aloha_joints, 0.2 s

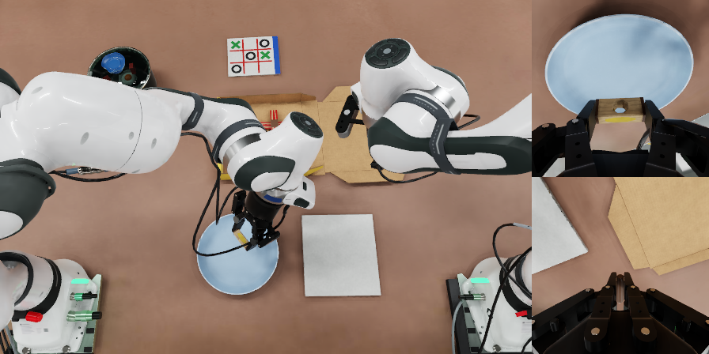R joints 11 -7 36 -143 0 124 -21, 272 -246 154, -11 -22 -97, 92 -38 -1, 12. L joints -59 24 -13 -117 -9 112 -11, 110 79 91, -38 36 -85, -79 -60 10, 52. Camera -108 16 1032, 36 1 -93, 0 -100 -1
[-1.023, 0.424, -0.221, -2.038, -0.158, 1.949, -0.197, 0.59, 0.194, -0.115, 0.636, -2.503, 0.008, 2.172, -0.361, 0.13]

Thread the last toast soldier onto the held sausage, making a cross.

[-0.886, 0.348, -0.181, -2.064, -0.295, 2.024, -0.114, 0.13, 0.269, -0.140, 0.637, -2.548, 0.029, 2.375, -0.668, 0.00]
